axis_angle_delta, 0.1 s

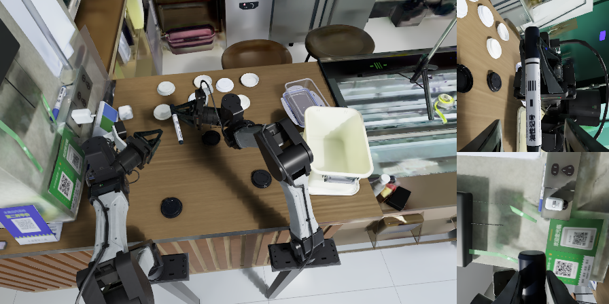R 419 127 242, 17 98 13, 12 11 -99, 18. L 314 179 252, 76 -63 -19, -7 -36 93, 45. Camera -189 -4 902, 55 -3 -83, -9 -100 -3

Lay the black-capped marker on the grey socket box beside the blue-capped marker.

right position: 0.1 -0.1 0.1; rotation: 0.63 -0.46 -0.62 0.2; gripper: 0.4
left position: 0.8 -0.8 -0.5; rotation: -0.10 0.96 -0.25 0.8; gripper: 4.5
